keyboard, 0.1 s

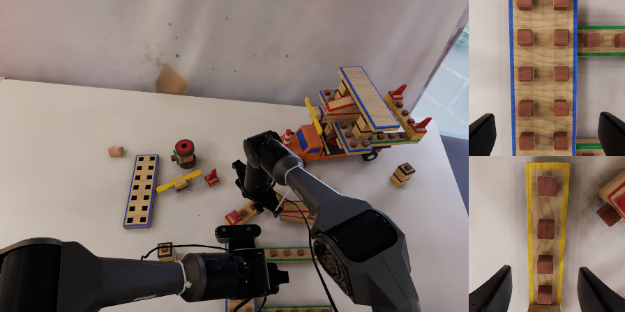R 50 685 384, -3 100 3, 59 4 -81, 49. L 16 660 189, -1 97 24, 100 0 2, 81. Camera 733, 0 79 61, 100 0 0

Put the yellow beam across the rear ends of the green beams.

R> f5 w1
